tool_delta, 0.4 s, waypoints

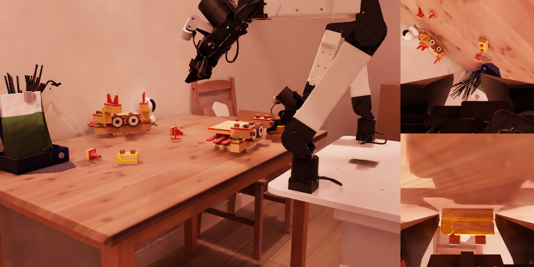R 310 320 1544, -31 64 70, -91 0 -41, 77. L -23 61 1019, -55 64 53, -20 52 -83, 45. Camera 334, 0 21 98, 100 0 0

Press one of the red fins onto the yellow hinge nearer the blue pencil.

R488503454499501498501 L500500500500500500501
